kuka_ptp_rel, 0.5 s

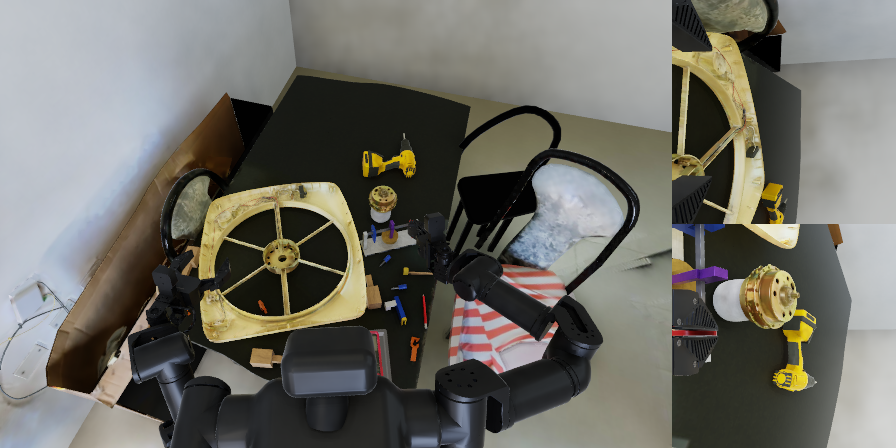R joints -54 -73 70 -111 -86 11 -27, 608 -289 131, 85 17 -50, 19 -98 0, 5. L joints 4 13 34 -143 9 63 -43, 481 329 220, 92 -28 -27, -29 -96 2, 108. Camera -105 -22 1185, 57 -1 -82, -4 -100 -2

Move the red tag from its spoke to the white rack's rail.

R: PTP_REL {A1 -0.33, A2 1.01, A3 -0.04, A4 1.12, A5 0.16, A6 0.40, A7 0.20}
R: GRIP(0.0)
